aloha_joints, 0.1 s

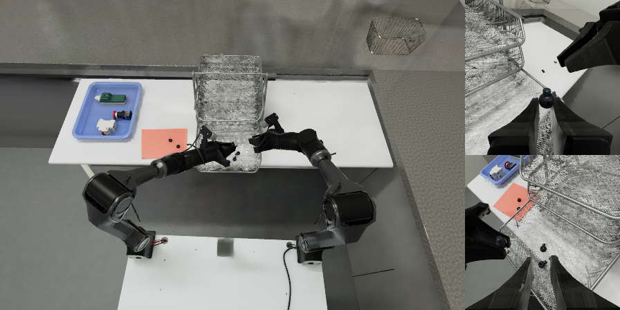R joints 11 86 -55 67 45 -71, 333 -93 193, 38 72 -58, 70 -63 -33, 17. L joints -34 92 -43 49 -32 -55, 309 -13 176, 49 -79 -36, -74 -60 30, 14. Camera -161 -27 978, 48 1 -88, 3 -100 0
[-0.585, 1.606, -0.752, 0.851, -0.551, -0.958, 0.14, 0.186, 1.498, -0.954, 1.163, 0.788, -1.233, 0.17]

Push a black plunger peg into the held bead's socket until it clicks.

[-0.747, 1.585, -0.839, 0.796, -0.006, -0.827, 0.00, 0.124, 1.408, -0.952, 0.722, 0.648, -0.940, 0.16]
